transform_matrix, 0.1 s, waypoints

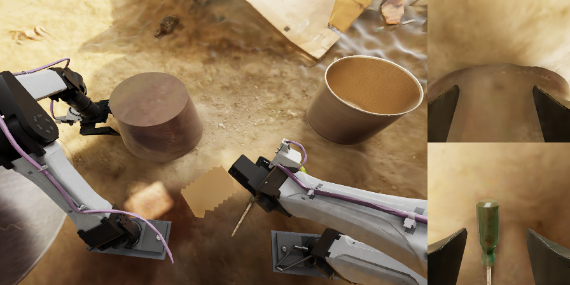R 175 -141 63, 46 -28 -84, -50 -87 2, 69. L 376 441 69, 2 1 -100, 98 18 2, 87. Camera 48 -18 647, 42 10 -90, 8 -99 -7
right matrix: 0.735 -0.496 0.463 0.175 -0.408 -0.868 -0.282 -0.141 0.541 0.018 -0.841 0.063; gripper: 0.069
left matrix: -0.182 0.983 0.016 0.376 0.983 0.182 0.015 0.441 0.011 0.018 -1.000 0.069; gripper: 0.087

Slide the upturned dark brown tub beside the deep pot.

right matrix: 0.734 -0.495 0.465 0.182 -0.408 -0.868 -0.281 -0.148 0.543 0.017 -0.840 0.094; gripper: 0.078
left matrix: -0.159 0.986 0.056 0.386 0.986 0.161 -0.037 0.409 -0.046 0.049 -0.998 0.091
